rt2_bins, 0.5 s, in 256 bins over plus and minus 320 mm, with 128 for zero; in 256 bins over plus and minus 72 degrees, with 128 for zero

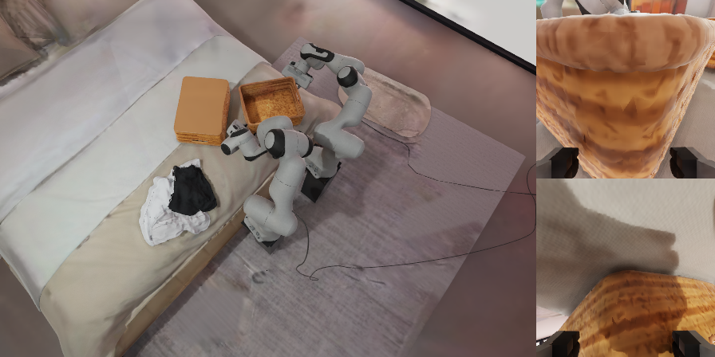R -480 108 530, -18 83 -53, -96 -2 29, 65. L -517 528 509, 6 -88 -46, -100 -8 3, 64. Camera 184 -469 2010, -24 26 -94, 74 67 0

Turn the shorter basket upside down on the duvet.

0 127 132 128 128 128 128 60 129 124 128 128 128 128 63
